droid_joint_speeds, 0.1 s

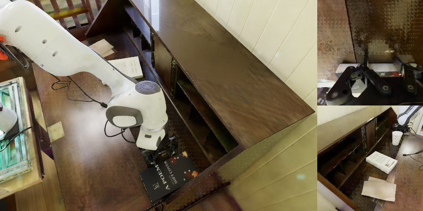R joints -21 45 -18 -95 -7 150 63, 561 -469 -1, -1 -33 -94, 100 1 -1, 65. Camera 435 -695 778, 24 50 -84, 90 -43 0

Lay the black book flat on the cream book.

[-0.05, 0.04, 0.02, 0.10, 0.06, -0.10, -0.03, 0.27]
